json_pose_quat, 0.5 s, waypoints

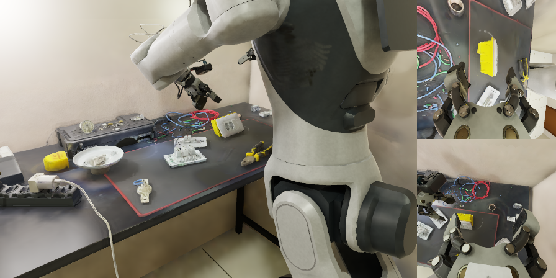R 457 -236 253, 79 15 -59, 16 -99 -3, 121. L 454 -50 117, -27 -64 -72, -91 -6 40, 83. Camera -419 628 420, 74 -56 -38, -61 -80 0
{"right": {"position": [0.457, -0.236, 0.253], "rotation": [0.048, -0.890, -0.067, -0.449], "gripper": 0.121}, "left": {"position": [0.454, -0.050, 0.117], "rotation": [0.361, 0.720, -0.584, 0.102], "gripper": 0.083}}

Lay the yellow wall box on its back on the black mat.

{"left": {"position": [0.423, -0.060, 0.047], "rotation": [0.360, 0.718, -0.590, 0.086]}}
